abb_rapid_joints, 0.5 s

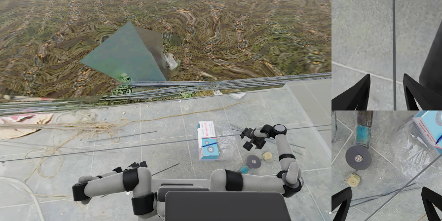R joints -36 87 -30 -88 -18 -58 -70, 380 -453 344, -1 1 -100, 67 75 0, 89. L joints -18 87 -66 -116 19 2 -17, 252 249 115, 21 -47 -86, -92 -39 -1, 41. Camera -108 50 1405, 57 3 -82, 2 -100 -2
T_ROB_R: MoveAbsJ [-36.0,86.6,-29.8,-88.3,-17.7,-57.7,-70.0], vmax, fine, tool0;
T_ROB_R: g_MoveTo 89.2;
T_ROB_L: MoveAbsJ [-18.5,87.3,-66.0,-115.6,19.0,1.7,-17.4], vmax, fine, tool0;
T_ROB_L: g_MoveTo 41.4;

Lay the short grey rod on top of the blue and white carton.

T_ROB_L: MoveAbsJ [-15.6,87.3,-65.5,-111.0,17.6,-3.3,-17.0], vmax, fine, tool0;
T_ROB_L: g_MoveTo 42.2;
